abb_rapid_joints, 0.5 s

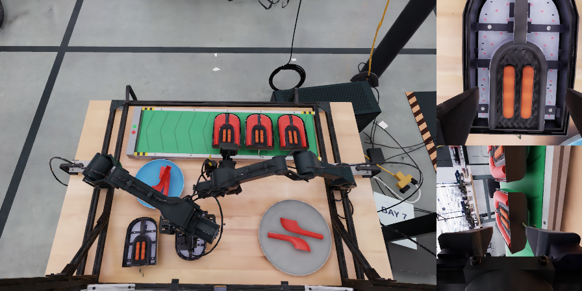R joints 7 140 109 -78 65 22, 102 -26 108, 92 -1 -40, -40 7 -92, 51. L joints -26 119 98 -68 1 64, -182 103 87, -3 0 -100, 0 100 0, 70. Camera -299 3 1034, 41 1 -91, 1 -100 0
T_ROB_R: MoveAbsJ [7.3,139.6,109.0,-77.5,64.6,21.6], vmax, fine, tool0;
T_ROB_R: g_MoveTo 51.4;
T_ROB_L: MoveAbsJ [-25.8,119.1,97.7,-67.8,1.2,64.1], vmax, fine, tool0;
T_ROB_L: g_MoveTo 70.2;

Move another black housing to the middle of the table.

T_ROB_R: MoveAbsJ [7.2,137.5,113.1,-83.6,64.6,21.5], vmax, fine, tool0;
T_ROB_R: g_MoveTo 59.6;
T_ROB_L: g_MoveTo 70.5;
